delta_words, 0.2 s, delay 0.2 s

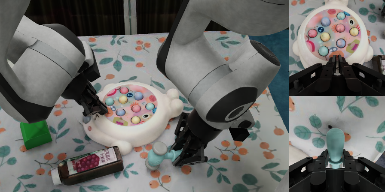R 79 706 453, -41 91 -7, 18 1 -98, 26. L -110 674 571, 46 88 13, 28 0 -96, 6. Camera 746, 0 74 67, 100 0 0

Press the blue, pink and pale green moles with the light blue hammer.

R left 3 up 65 away 6 cw 1 tipright 1 close 26 L right 2 down 18 away 6 tipleft 1
